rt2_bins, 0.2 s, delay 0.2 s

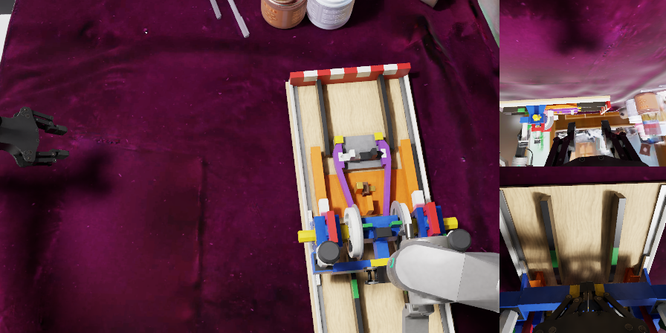R 302 -191 80, 14 2 -99, -15 99 0, 0. L 471 331 144, 15 -69 -70, 98 22 0, 33. Camera 126 13 1113, 32 2 -95, 6 -100 0

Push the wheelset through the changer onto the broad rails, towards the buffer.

0 133 130 128 129 125 128 255 128 128 128 128 128 128 136
